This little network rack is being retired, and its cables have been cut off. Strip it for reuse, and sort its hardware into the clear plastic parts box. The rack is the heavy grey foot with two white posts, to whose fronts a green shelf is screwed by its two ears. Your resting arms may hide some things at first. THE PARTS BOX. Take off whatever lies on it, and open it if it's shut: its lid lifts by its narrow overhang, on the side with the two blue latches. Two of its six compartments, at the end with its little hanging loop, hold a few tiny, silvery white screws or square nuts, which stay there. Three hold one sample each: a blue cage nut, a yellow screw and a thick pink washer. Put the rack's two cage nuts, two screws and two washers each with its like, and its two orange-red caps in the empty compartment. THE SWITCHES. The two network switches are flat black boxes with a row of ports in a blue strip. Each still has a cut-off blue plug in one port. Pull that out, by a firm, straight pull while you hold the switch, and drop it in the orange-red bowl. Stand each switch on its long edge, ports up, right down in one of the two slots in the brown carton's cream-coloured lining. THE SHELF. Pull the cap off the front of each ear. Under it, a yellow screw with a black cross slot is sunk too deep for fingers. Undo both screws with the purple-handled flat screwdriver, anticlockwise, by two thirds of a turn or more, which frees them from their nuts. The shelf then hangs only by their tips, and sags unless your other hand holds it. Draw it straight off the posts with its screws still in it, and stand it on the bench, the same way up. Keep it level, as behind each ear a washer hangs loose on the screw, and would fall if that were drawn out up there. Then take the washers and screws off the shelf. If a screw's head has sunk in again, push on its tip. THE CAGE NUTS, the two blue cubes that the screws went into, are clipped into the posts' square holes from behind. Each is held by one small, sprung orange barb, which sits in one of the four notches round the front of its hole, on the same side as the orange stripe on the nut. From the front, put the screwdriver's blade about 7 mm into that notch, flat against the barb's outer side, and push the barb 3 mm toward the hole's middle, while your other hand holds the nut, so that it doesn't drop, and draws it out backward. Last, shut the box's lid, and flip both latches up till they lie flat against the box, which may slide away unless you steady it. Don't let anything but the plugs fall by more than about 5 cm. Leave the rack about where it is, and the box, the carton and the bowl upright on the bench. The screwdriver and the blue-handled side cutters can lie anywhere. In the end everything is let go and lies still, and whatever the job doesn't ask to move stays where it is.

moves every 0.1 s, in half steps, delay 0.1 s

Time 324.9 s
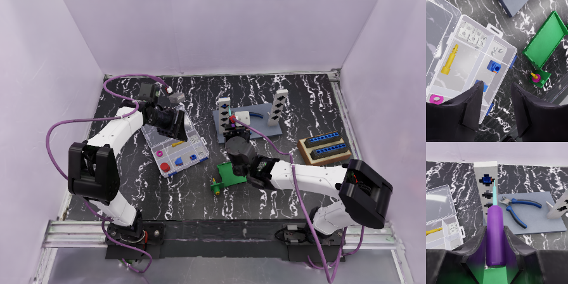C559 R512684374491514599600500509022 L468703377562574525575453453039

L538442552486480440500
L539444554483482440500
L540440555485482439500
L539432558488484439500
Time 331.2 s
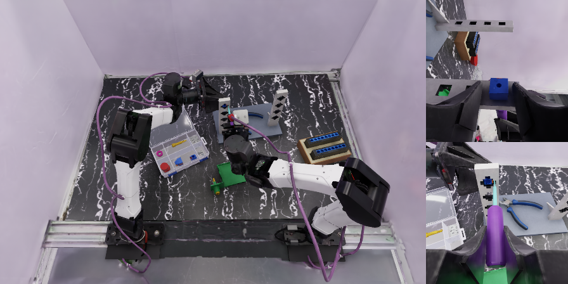C559 R511684375491514599600500509022 L507686405598505517505400501037

R499498503 L500498500500500500482
R499498503 L499500498500500500487
L499502498498500501489
L499502498498500501489
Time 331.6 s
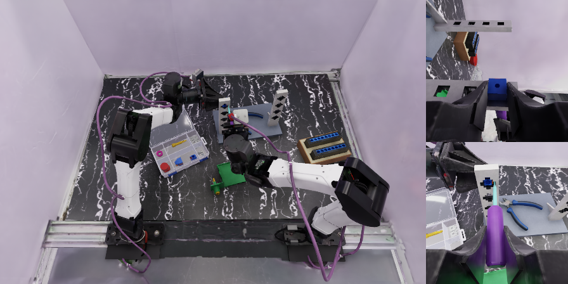C559 R511684376491514599600500509022 L508685405598505517505400501024

L499502498498500501490
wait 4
R497500499
R494502499
R492500498
R491500496
R490500495
R487500494
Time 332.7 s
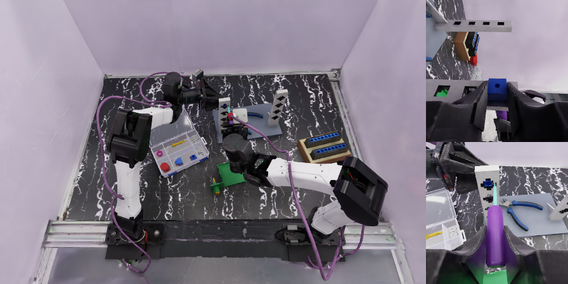C559 R511684376492514599600500508022 L508685405598505517505400501024

R486500492500496500490
R485500495
R485500495
R487500494
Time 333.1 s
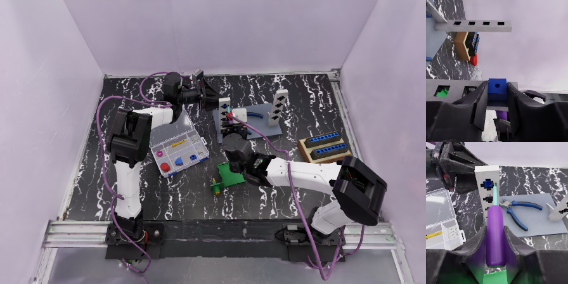C559 R511684376493514599600500508022 L508685405598505517505400501024

R488500496
R490500495
R490500495
R490500495
R490500495
R491500496
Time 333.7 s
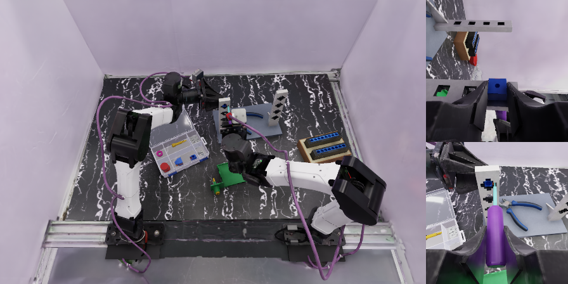C559 R511684376493514599600499507022 L508685405598505517505400501024

R491500496
R492500495
R492498495
R493500497
R496500498
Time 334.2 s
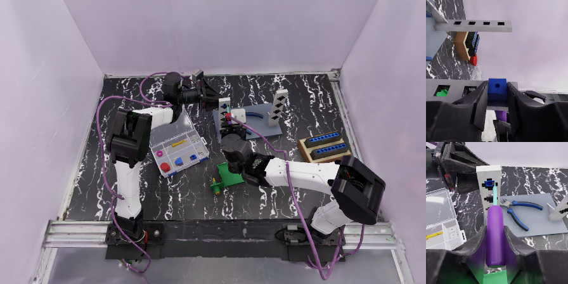C559 R510684376493514599600499507022 L508685405598505517505400501024

R497500499
hold
L498502504
L498502508
L497500514
L496500519
L496500524
L497500528
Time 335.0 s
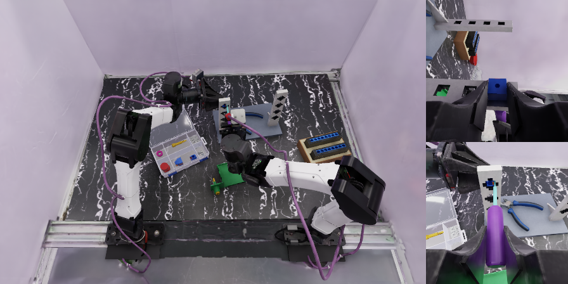C559 R510684376492514599600499508022 L508685405598506517506400502024

L499500532
L496500535
L496500535
L495498534506494498490
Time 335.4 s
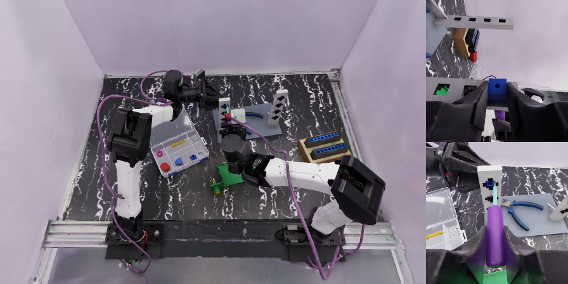C559 R510684376492514599600499508022 L508685405599506513506400503024

L495498534506494498490
L495500534506492498490
L495498534506492498490
L495498534506492498490
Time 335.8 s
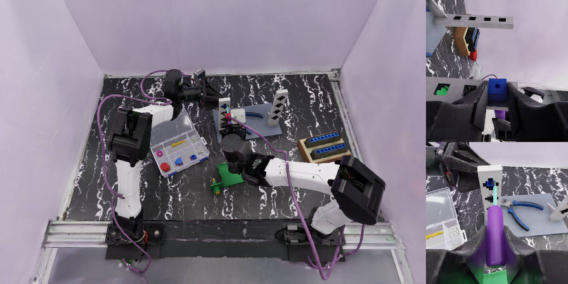C559 R510684376492514599600499508022 L508685405599507512506400503024

L497498533506492498490
L496498531506488498490
L494498532504486500490
L494498532504486500490
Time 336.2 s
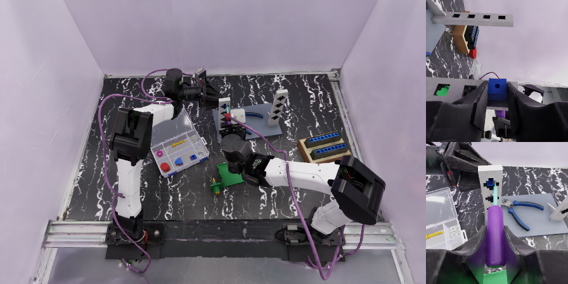C559 R510684376492514599600499508022 L508685405599506509506400503024

L496498531504486500490
L496498531504486500490
L496498531504486500490
L496500531504486500490
L496498531504486500490
L496498531504486500490
L496500531504482500490
L494498532504480500490
L494498532504476500490
L494500532504474500490
L495500534504470500490
L495500534504468500490
L495500534503468501490
L495500527503472501490
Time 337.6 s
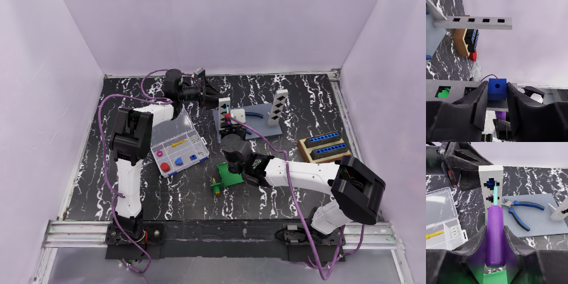C559 R508684376489514598599500511022 L507686407599506516505400502024

R518500503501510497490 L499490503503488498490
R527500505501514494490 L500482488
R525500506501514494490 L501478483505504497490
R525500506500514496490 L502476480507506496490
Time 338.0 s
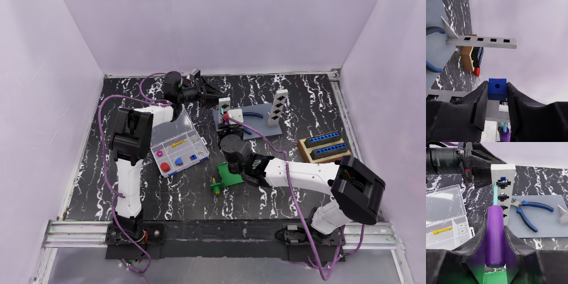C559 R506684375485515598599501515022 L507689412596508527507400505024

R522500505501512497490 L501472483507506496490
R517500504501510497490 L502472485507506496490
R511500502501506497490 L501476487505506497490
R506500501 L501484490503506498490
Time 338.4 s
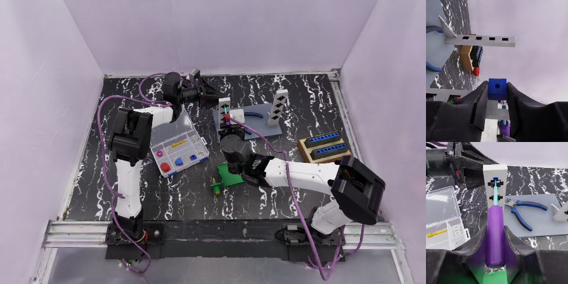C559 R508684375490514598599500510022 L507687411596506526506400502024

L501494494
hold
L501506502
L499506503
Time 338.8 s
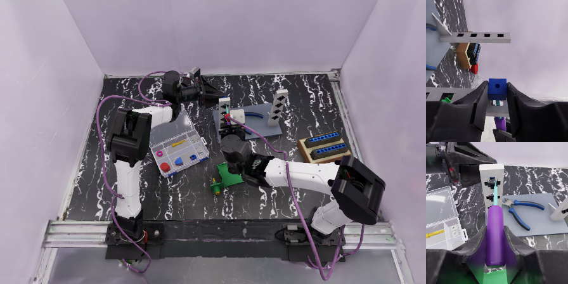C559 R509684375491514599600499509022 L507685409597505524505400501024

L500506504
L502506503
L500506504
L500504504
L500506504
L502504503
L500504504
L500504504
R501500490 L471504499
